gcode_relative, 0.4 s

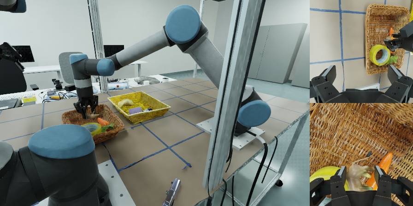R 431 253 89, 0 0 -100, 53 -85 1, 46. L 406 501 327, 0 -36 -93, 1 -93 36, 85. Camera -343 355 440, 77 -52 -38, -56 -83 0

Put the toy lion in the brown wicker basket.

T1 G91 G1 X0.7 Y-1.0 Z-0.2 A0.0 B0.0 C0.0 S6.1
T2 G91 G1 X0.0 Y0.0 Z0.0 A0.0 B0.0 C0.0 S84.9
